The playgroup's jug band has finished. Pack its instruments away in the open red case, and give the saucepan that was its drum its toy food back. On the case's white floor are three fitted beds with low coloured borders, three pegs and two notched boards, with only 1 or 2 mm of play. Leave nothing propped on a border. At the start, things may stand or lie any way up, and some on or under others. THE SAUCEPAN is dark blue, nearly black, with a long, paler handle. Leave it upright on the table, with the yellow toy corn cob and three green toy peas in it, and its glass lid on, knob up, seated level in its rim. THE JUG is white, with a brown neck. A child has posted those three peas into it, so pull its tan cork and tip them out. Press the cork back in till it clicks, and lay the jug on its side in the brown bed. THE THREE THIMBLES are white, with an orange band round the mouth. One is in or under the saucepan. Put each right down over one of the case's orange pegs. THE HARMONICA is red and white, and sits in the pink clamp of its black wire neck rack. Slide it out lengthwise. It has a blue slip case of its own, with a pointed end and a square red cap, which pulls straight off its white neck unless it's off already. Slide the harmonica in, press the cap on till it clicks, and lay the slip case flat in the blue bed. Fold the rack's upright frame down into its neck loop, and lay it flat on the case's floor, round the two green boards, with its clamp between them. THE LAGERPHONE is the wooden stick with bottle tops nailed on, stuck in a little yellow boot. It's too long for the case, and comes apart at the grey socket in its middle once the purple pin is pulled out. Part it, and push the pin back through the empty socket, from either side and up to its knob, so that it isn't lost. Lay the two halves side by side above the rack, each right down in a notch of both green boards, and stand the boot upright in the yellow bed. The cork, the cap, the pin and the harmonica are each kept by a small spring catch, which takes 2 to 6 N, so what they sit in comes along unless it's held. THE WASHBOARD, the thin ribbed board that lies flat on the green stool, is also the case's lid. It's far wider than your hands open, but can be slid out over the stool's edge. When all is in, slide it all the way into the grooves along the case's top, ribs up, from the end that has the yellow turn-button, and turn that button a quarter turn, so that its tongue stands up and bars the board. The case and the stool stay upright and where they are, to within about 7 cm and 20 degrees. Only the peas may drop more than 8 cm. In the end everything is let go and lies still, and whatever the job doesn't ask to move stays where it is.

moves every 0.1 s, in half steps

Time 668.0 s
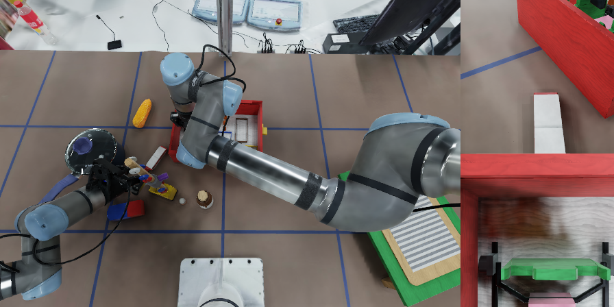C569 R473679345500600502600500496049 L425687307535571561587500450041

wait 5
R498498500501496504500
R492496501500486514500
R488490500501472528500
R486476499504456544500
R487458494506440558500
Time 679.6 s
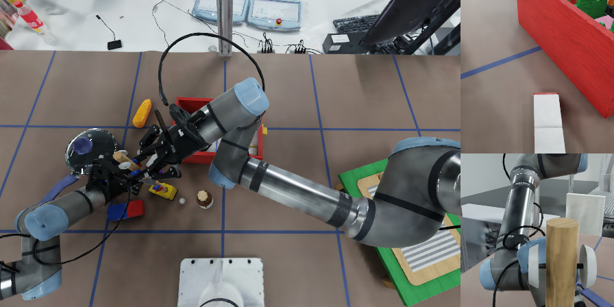C569 R448620288416534459456500590035 L425687307535571561587500450041

R505456503
R505468503
R505478505
R503488506
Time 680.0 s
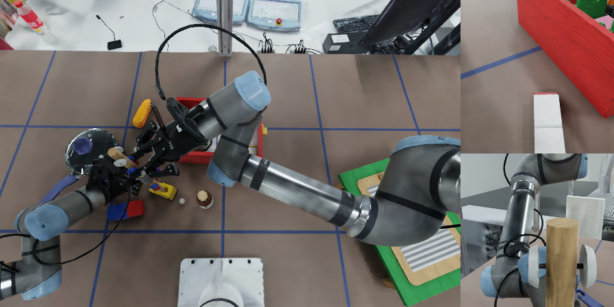C569 R448616288416534459456500590035 L425687307535571561587500450041

R503494506
R503498506
R503498504
R503498504
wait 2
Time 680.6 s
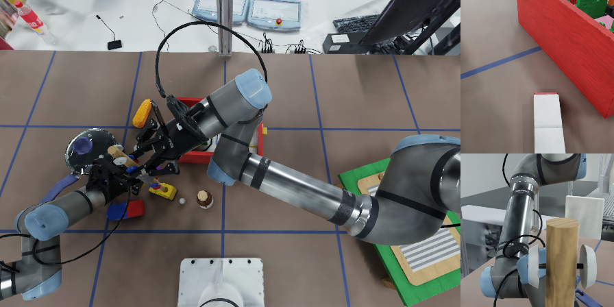C569 R448615288416534459456500590035 L425687307535571561587500450041

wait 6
L491482504
L463432511
L429362515
L399292514
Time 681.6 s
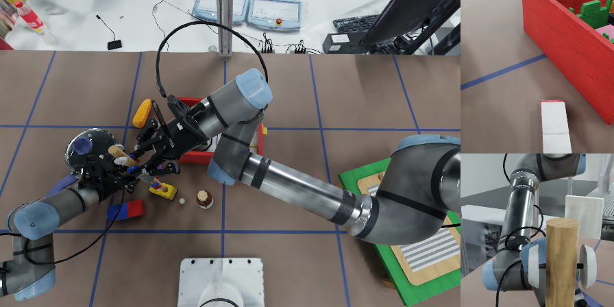C569 R448615289416535459457500590035 L421680308535571561587500450041

L412318510
L408288498
L419288488
L432312484
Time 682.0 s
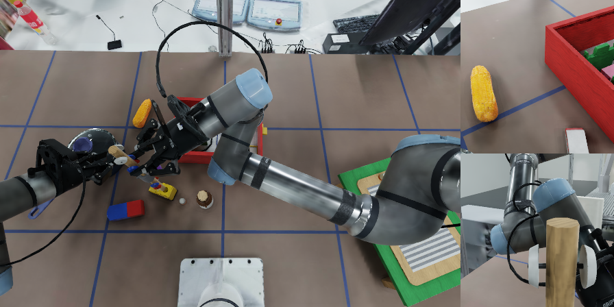C569 R448615289416535459457500590035 L410656309535571561587500450041

L452360484
L472412489
L484452493
L491476497
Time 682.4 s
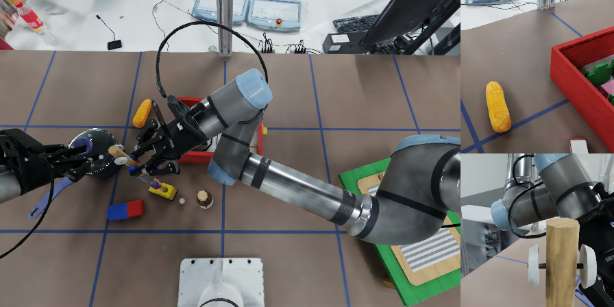C569 R448615289416535459456500590035 L406643307535571561587500450041

L496488499
L496494501
hold
hold
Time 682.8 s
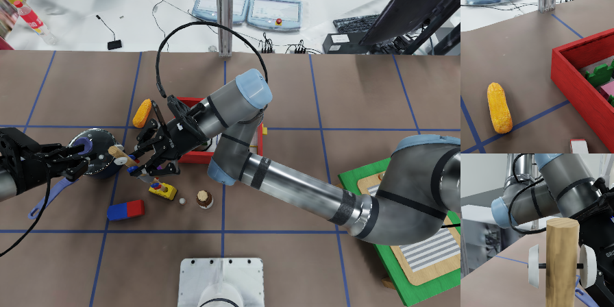C569 R448616288416534459456500590035 L405641307535571561587500450041

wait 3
L492512501
L465536506
L421570514
L371602517
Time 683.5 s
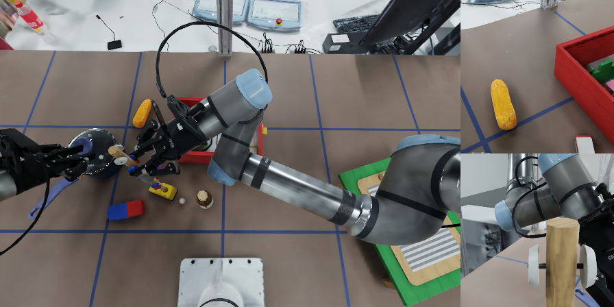C569 R448616288416534459456500590035 L402645308535571561587500450041

L322622515
L286628508
L326598503
L320588493
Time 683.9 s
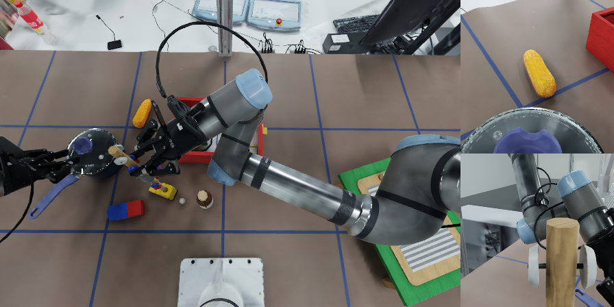C569 R448616289416534459456500590035 L380659310535571561587500450041

L333570487
L359556484
L398538488
L435522491
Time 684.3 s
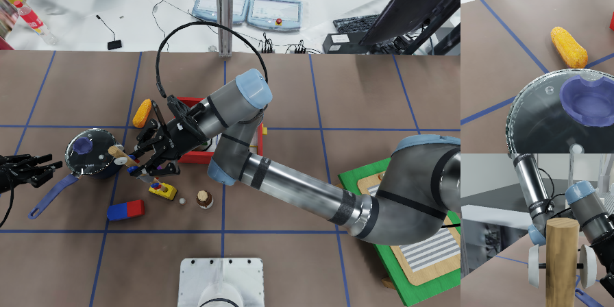C569 R448616288416534459456500590035 L363666308535571561587500450041

L464512494
L483506497
L491502497
L496502499
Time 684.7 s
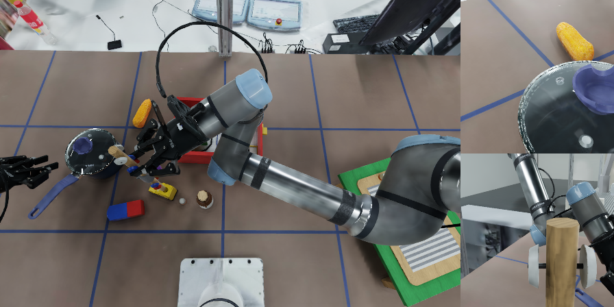C569 R448616288416534459456500590035 L360667308535571561587500450041

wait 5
R498500500
R492498501504502501490
R483496505513504502490
R471492507521506502490
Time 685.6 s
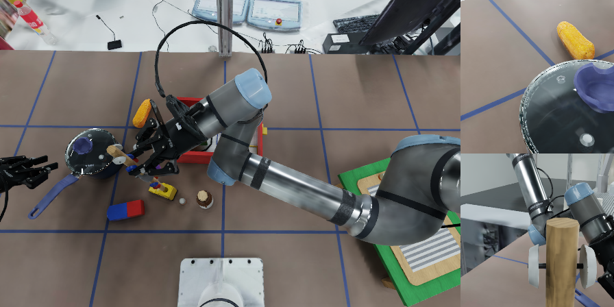C569 R448615289415535460457500590035 L360667308535571561587500450041

R461492509529506501490
R456494514538508499490
R454496516546508496490
R457498520554508494490
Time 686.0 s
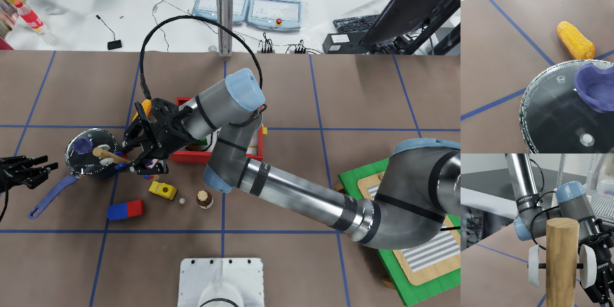C569 R443614290414539467460488591035 L360668308535571561587500450041

R461502521561506489490
R471506521566504484490
R483510521569500479490
R499514518573496475490
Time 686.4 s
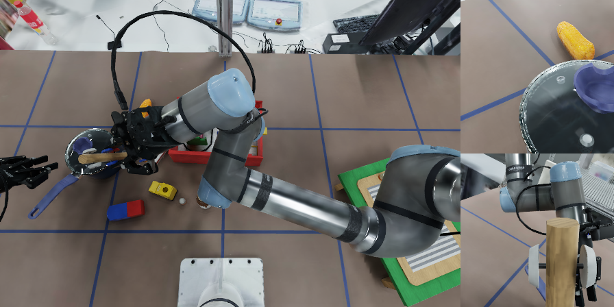C569 R437613293416551483461464584035 L360667308535571561587500450041

R513518516574490471490
R529522515573486467490
R541522513571484463490
R552522509566480462490
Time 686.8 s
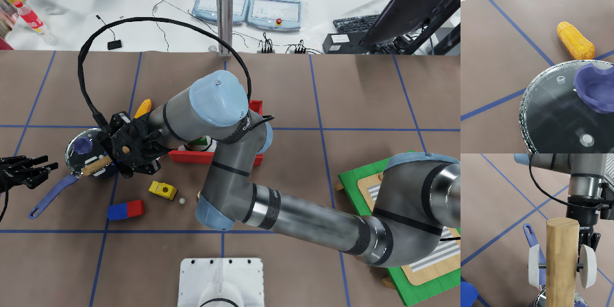C569 R439615295424564497451446569035 L360667308535571561587500450041

R560522508560480461490
R562520505554478462490
R560518504545480466490
R553514503536482471490
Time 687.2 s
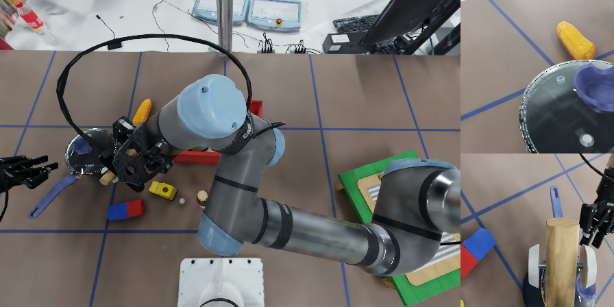C569 R446617296434575507438440550035 L360667308535571561587500450041

R541512501527486479490
R528508499516490487490
R518506499509494492490
R510506498505498495490
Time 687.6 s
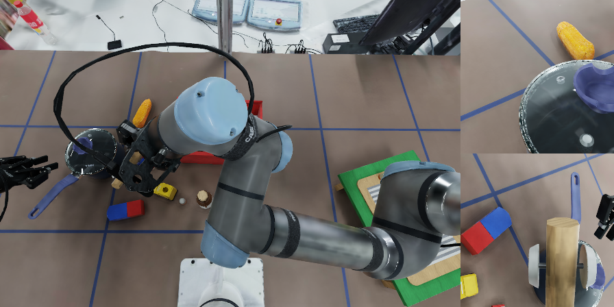C569 R450618296439578511431441542035 L360667308535571561587500450041

R506504499
R504504499
R504504499
hold
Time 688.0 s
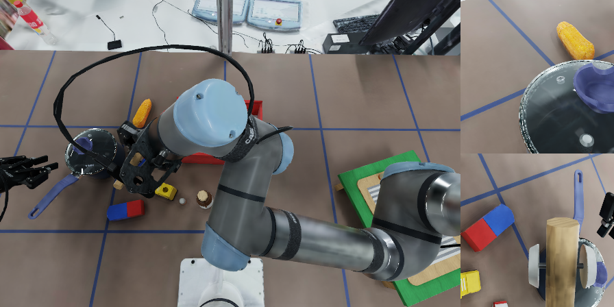C569 R450618296440579512431441542035 L360667308535571561587500450041

hold
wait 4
R504510501504496497490
R523540502514490487490
R545578502528480475490
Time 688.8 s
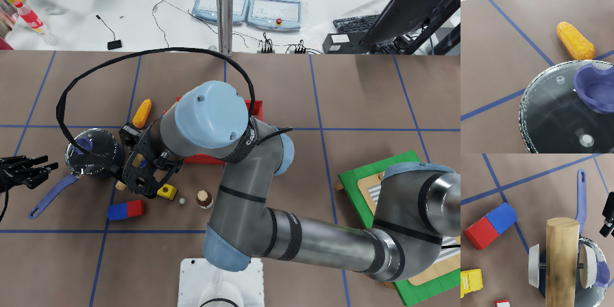C569 R451619296440579512430441541035 L360667308535571561587500450041

R569610502538472463490
R582618502543466456490
R575604501537470459490
R557574500527478469490
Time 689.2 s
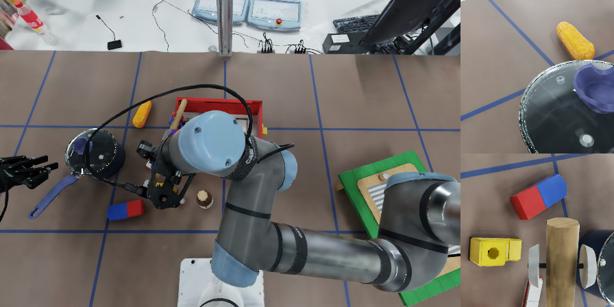C569 R459632297451585518418448524035 L360667308535571561587500450041

R536546500517486481490
R520524498508492490490
R510512500505496495490
R504504499
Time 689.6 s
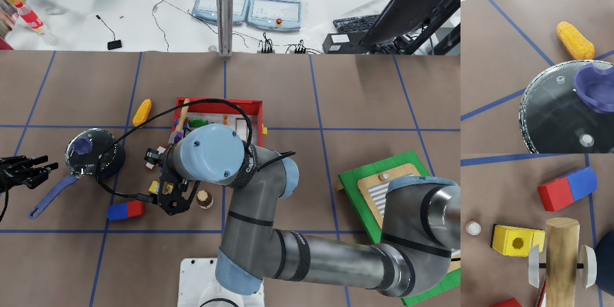C569 R463637297456587521413453515035 L360667308535571561587500450041

hold
hold
hold
hold
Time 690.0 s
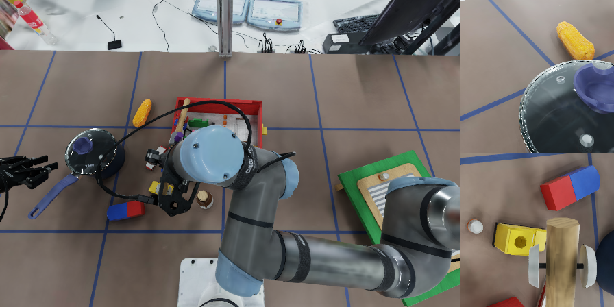C569 R463637297457588522413454514035 L360667308535571561587500450041

hold
L509494505502504500500
L531478515505516503500
L564454529507532507500
L598422546514548512500
L624390557521564515500
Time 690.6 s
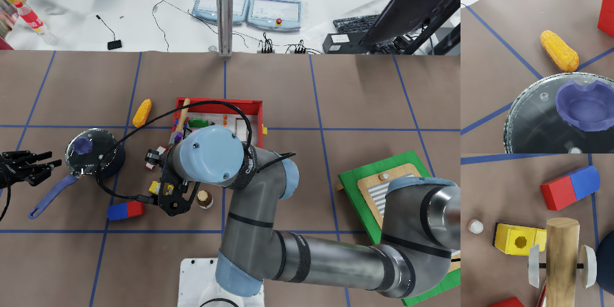C569 R463637296457588522413454515035 L366663311540570559580504441041

L633364564526574518500
L631348560530576519500
L613352551531572517500
L586376538527556514500
